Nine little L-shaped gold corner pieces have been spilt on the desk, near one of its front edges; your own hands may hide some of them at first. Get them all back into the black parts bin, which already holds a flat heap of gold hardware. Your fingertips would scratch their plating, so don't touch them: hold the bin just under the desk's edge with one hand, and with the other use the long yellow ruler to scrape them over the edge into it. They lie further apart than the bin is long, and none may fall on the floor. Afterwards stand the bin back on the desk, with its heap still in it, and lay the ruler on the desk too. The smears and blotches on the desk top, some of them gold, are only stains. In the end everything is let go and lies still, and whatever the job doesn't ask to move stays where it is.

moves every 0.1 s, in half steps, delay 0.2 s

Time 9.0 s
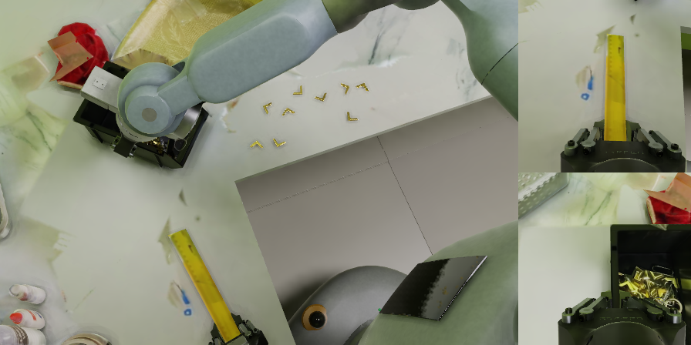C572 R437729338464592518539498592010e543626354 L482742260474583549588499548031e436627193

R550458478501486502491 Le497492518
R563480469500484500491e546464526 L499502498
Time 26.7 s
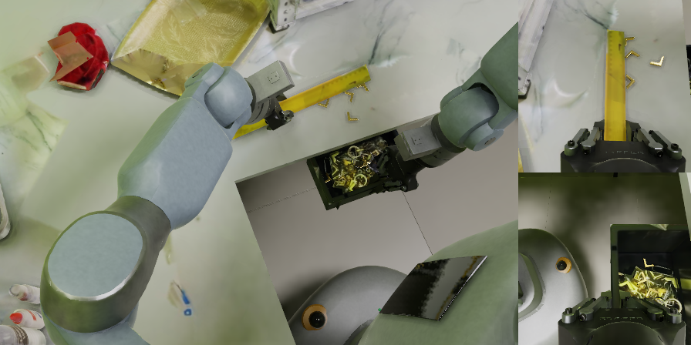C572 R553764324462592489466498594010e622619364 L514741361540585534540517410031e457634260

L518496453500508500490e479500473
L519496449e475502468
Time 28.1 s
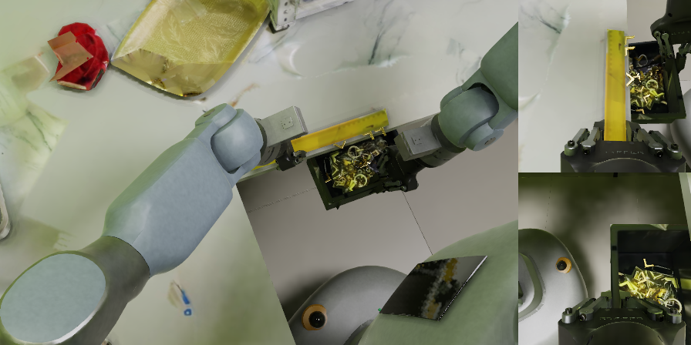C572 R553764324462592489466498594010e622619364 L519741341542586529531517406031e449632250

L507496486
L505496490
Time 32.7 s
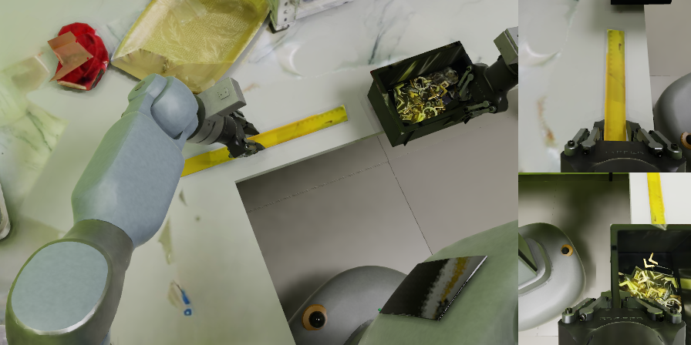C572 R579724346462592488465498594010e673609314 L500742344547587517533500406031e451632252

R486502544e483500536
R489506533e484498530
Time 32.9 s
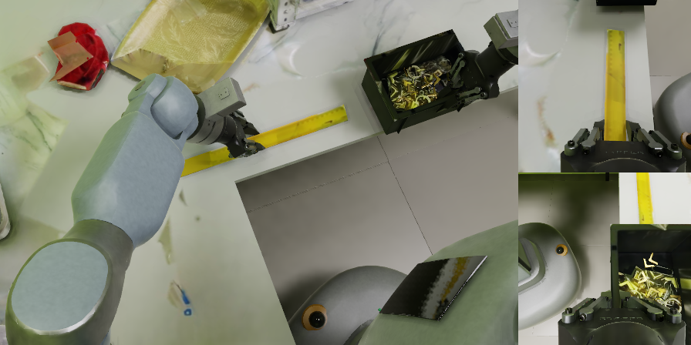C572 R577725353462592488465498594010e671611319 L500742344547587517533500406031e451632252

R491510526
R491510523
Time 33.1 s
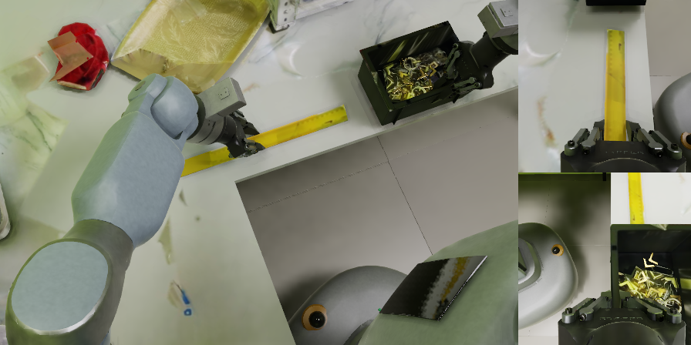C572 R576725357462592488465498594010e670612323 L500742344547587517533500406031e451632252

R493508519
R493506514
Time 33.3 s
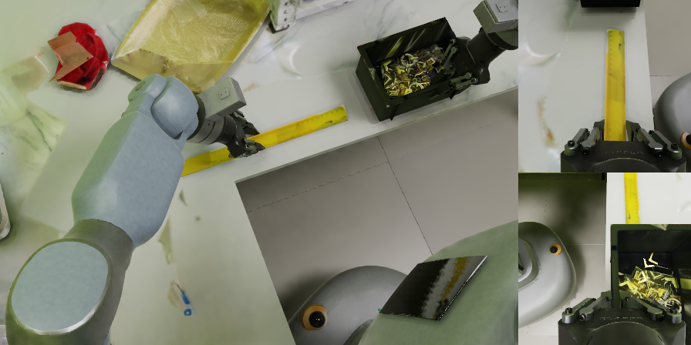C572 R575726359462592488465498594010e668612325 L500742344547587517533500406031e451632252

R495506507
R495508504
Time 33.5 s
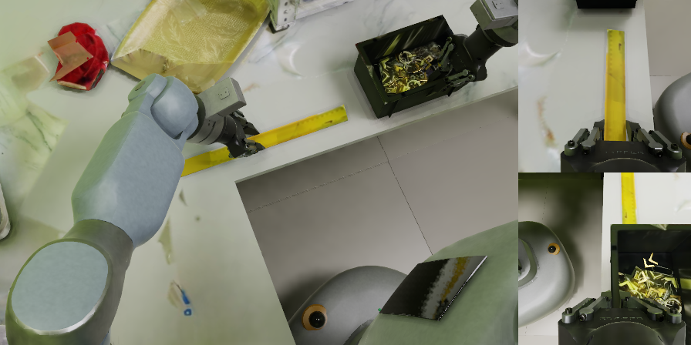C572 R575727361462592488465498594010e667612327 L500742344547587517533500406031e451632252

R497512503
R498512501
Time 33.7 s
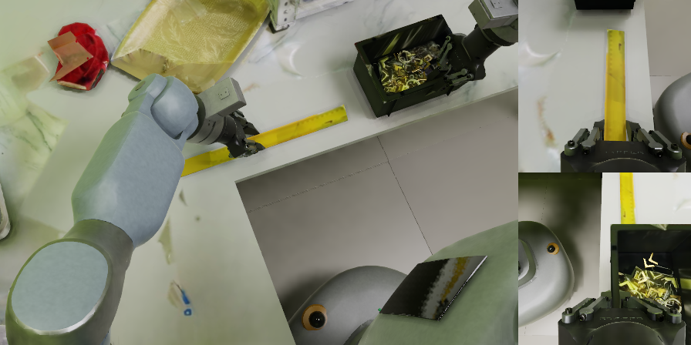C572 R574728361462592488465498594010e667613327 L500742344547587517533500406031e451632252

R499510498
R499506498
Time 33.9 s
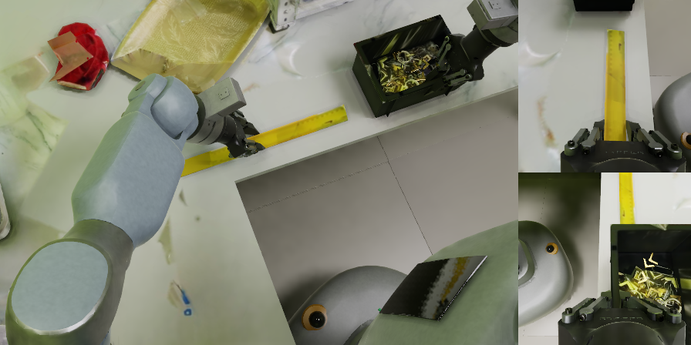C572 R574729362462592488465498594010e667613328 L500742344547587517533500406031e451632252

hold
hold
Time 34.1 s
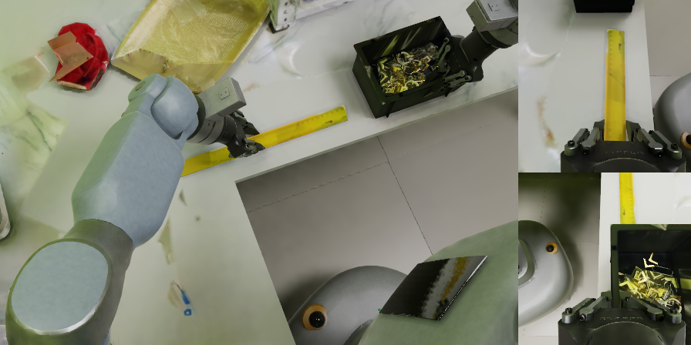C572 R574730362462592488466498594010e666613328 L500742344547587517533500406031e451632252

hold
R499502498500500500536 L500500500499500498524
R500500500500500500536 L500500500499500498524
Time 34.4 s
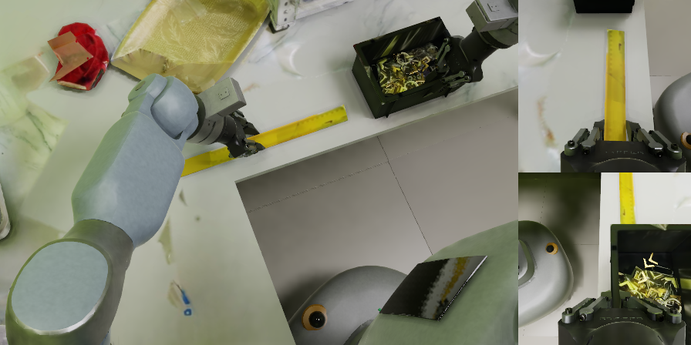C572 R574730362462592488466498594010e666613328 L500742344547587517533500406031e451633253

R500500500500500500530 L500500500500500500521
R502502499500500500511 L500498500500500500507
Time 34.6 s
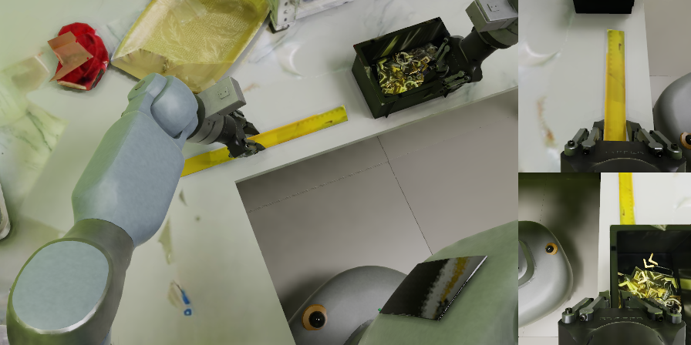C572 R574730362461592488466498594025e666613328 L500742344547587516533500406039e451633253

L500498500
hold
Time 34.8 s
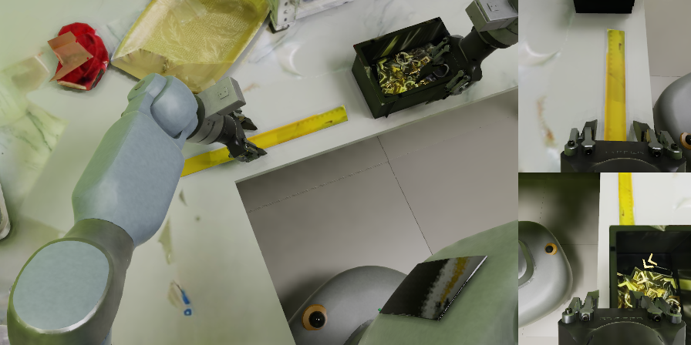C572 R574730362461591488466497594044e666613329 L500742344547587516533500406053e451633253

hold
hold
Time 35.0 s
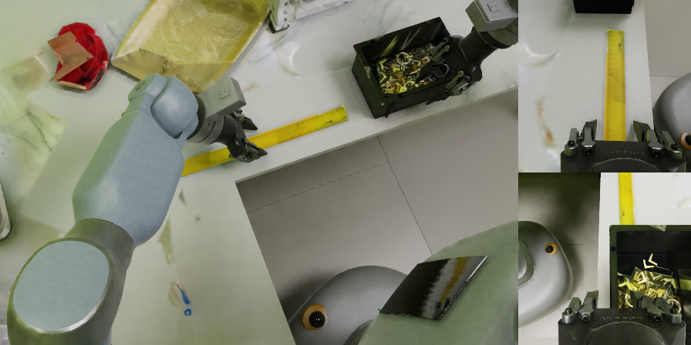C572 R574730362461591488466497594045e666613328 L500742344547587516533500406053e451633253

R504492502
R507484502 L499498498
R515458505 L488470489
R522438510 L477442480
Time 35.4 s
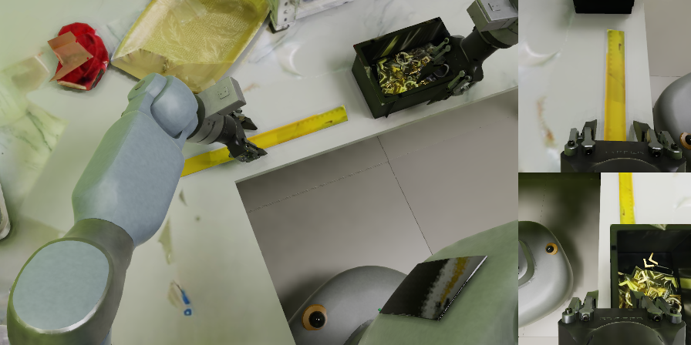C572 R575729362461592488466498594045e667613328 L500742344547587516533500406053e451632252

R524428516 L472428480
R523430514 L479428479
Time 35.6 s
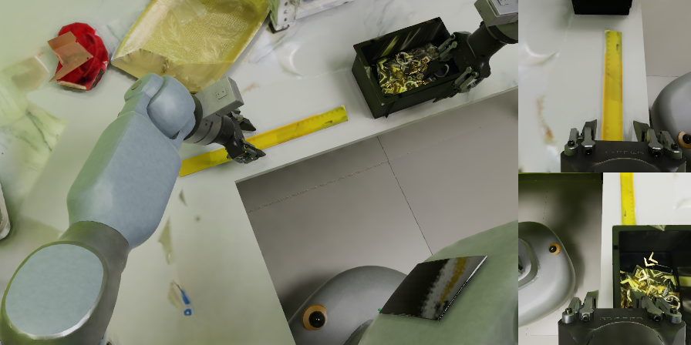C572 R577724362462592488466498594045e668612325 L498739342547587516533499406053e450630251

R522432513e514480467 L480430477
R522434513e509478471 L479430479
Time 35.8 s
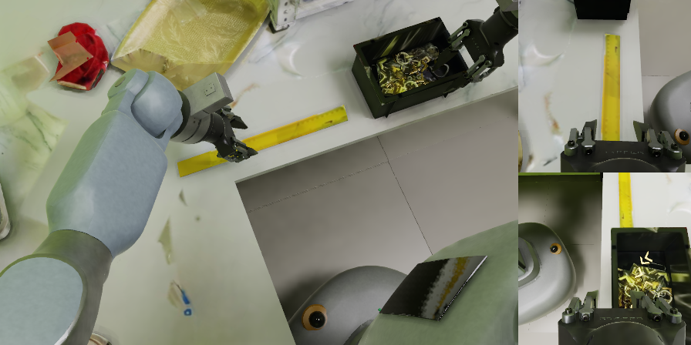C572 R580717363462591488466498594045e671611320 L495732340547587516533499406053e447625247

R515462505 L490460488
R505488503 L499486498e496502493
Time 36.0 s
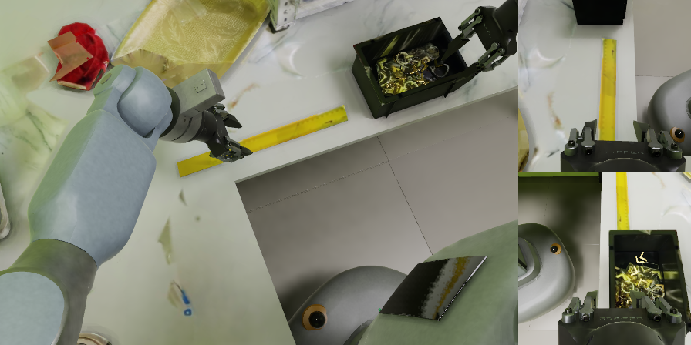C572 R582711364461591488466498594045e672609317 L492725338547587516533499406053e445621244

L506500498e499512498
hold
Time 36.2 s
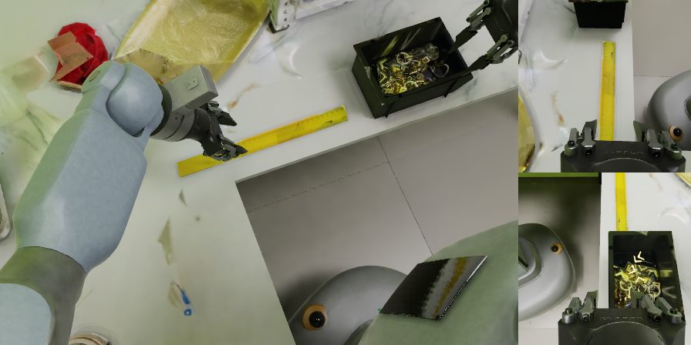C572 R583707365461592489466497594045e673608315 L491721337547587516533500406053e444619242

hold
hold
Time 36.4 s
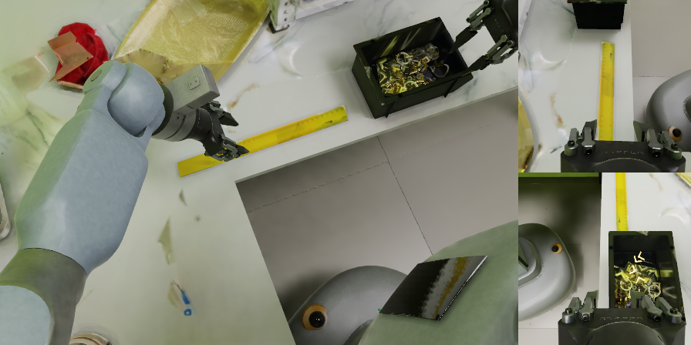C572 R583707365461592489466497594045e673608315 L491721337547587516533500406053e444620241

hold
hold
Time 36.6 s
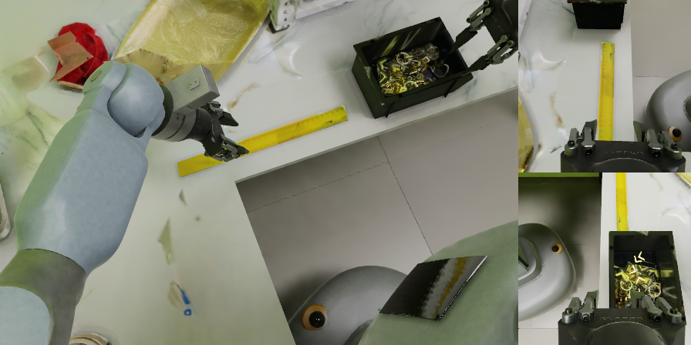C572 R583707365461592489466497594045e673608315 L491721337547587516533500406053e444620241

hold
hold
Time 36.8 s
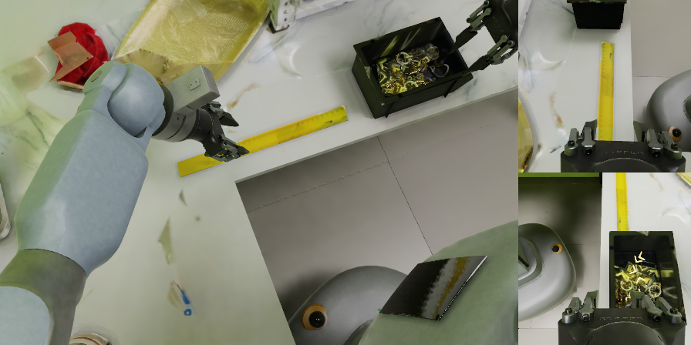C572 R583707365461592488466497594045e673608315 L492721337547587516533500406053e444620241

hold
hold
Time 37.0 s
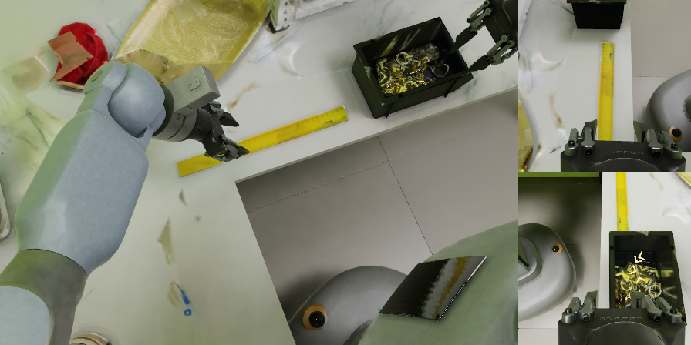C572 R583707365461592488466497594045e673608315 L492721337547587516533500406053e444620241

hold
hold
